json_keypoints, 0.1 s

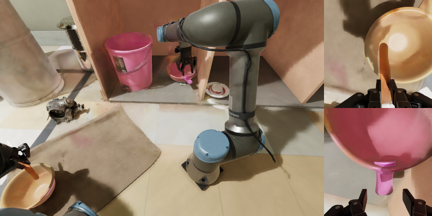R 484 -657 120, -27 1 -96, -28 -96 7, 64. L 385 286 157, 24 -3 -97, -19 98 -8, 18. Camera -128 -12 692, 57 -39 -72, -59 -81 -3
{"right": {"points": [515.6, -658.3, 235.6, 495.4, -617.1, 117.1, 472.0, -697.4, 122.8]}, "left": {"points": [356.4, 289.6, 273.1, 381.3, 304.4, 155.1, 388.6, 267.2, 158.1]}}

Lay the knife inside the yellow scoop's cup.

{"right": {"points": [515.5, -658.4, 235.6, 495.3, -617.0, 117.1, 471.9, -697.6, 122.8]}, "left": {"points": [326.6, 313.0, 267.6, 358.6, 327.0, 152.4, 361.8, 307.1, 152.6]}}
